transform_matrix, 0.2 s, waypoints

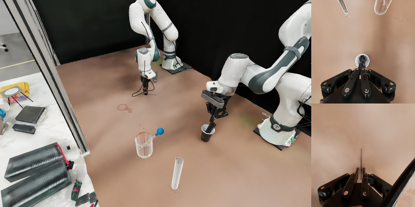R 426 -255 16, 0 1 -100, 62 79 0, 16. L 342 318 159, 19 3 -98, 1 -100 -3, 2. Camera 924 659 789, -41 -64 -65, -84 54 0
right matrix: -0.787 0.617 -0.002 0.426 0.617 0.787 0.006 -0.255 0.005 0.004 -1.000 0.016; gripper: 0.016
left matrix: 0.982 0.015 0.187 0.342 0.010 -1.000 0.027 0.318 0.188 -0.025 -0.982 0.159; gripper: 0.002

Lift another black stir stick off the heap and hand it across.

right matrix: -0.786 0.618 -0.001 0.427 0.618 0.786 0.005 -0.255 0.004 0.004 -1.000 0.014
left matrix: 0.982 0.015 0.190 0.347 0.010 -1.000 0.024 0.318 0.191 -0.022 -0.981 0.142; gripper: 0.000
